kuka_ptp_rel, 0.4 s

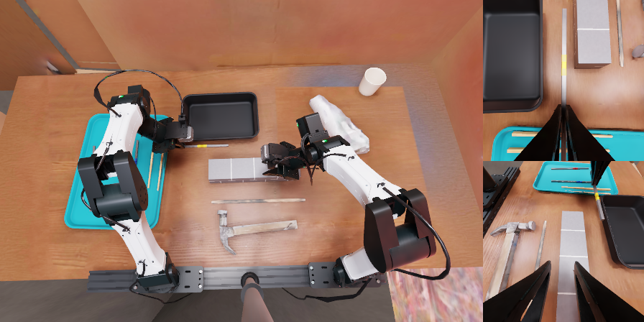R joints 16 98 61 -35 -45 -67, 304 -42 122, 2 74 -68, 100 0 3, 34. L joints 8 123 97 -70 28 99, 397 224 97, -2 -48 -88, -100 1 2, 7. Camera 30 30 913, 35 0 -94, -3 -100 -1

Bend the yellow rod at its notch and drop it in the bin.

R: PTP_REL {A1 3.84, A2 7.13, A3 8.16, A4 3.79, A5 -0.60, A6 6.67}
R: GRIP(34.8)
L: GRIP(0.0)
